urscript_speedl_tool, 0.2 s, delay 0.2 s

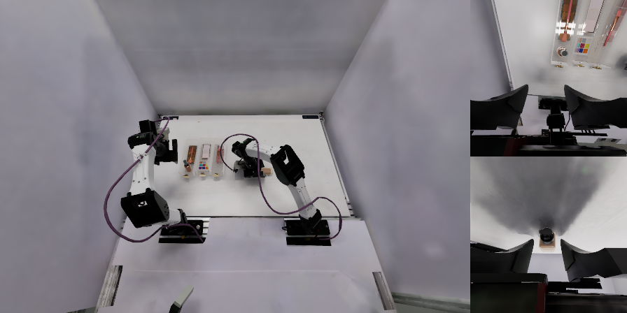R 130 945 501, 29 96 -1, 0 1 100, 61. L -344 759 464, -3 92 40, 100 0 8, 82. Camera 966, -2 84 54, 100 2 0

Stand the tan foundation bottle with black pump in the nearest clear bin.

speedl(in_tool([0.000, 0.000, 0.000, 0.00, 0.00, 0.00]), a=5) # right
rq_move(228) # right
speedl(in_tool([0.000, 0.000, 0.000, 0.00, 0.00, 0.00]), a=5) # left
rq_move(0) # left
